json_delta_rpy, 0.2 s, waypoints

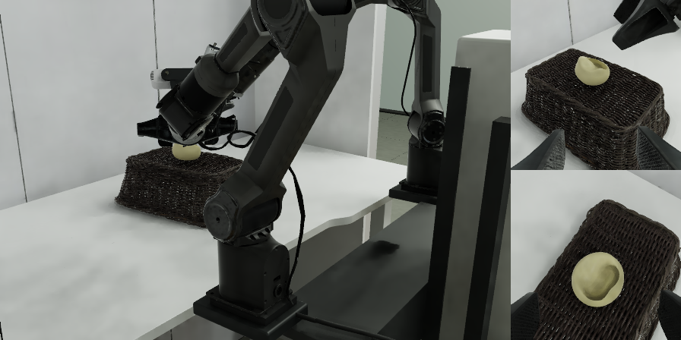R 365 -14 208, 52 44 -73, 62 -78 -3, 81. L 253 152 213, 65 -65 -39, -70 -71 1, 48. Camera -453 844 470, 59 -74 -31, -78 -63 0

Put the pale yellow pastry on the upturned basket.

{"done": true}
